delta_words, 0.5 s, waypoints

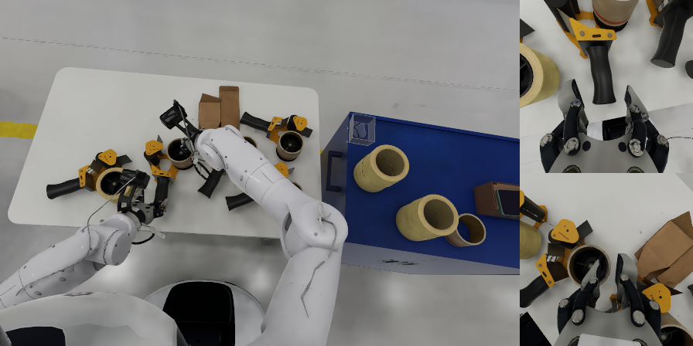R -164 828 409, -51 73 45, 67 1 74, 25. L -244 856 215, 22 75 62, 97 -12 -20, 68. Camera 934, 7 94 34, 100 -8 0

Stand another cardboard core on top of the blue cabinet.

R right 2 down 27 near 1 tipnear 1 close 25 L right 1 down 42 away 9 tipaway 0 close 40
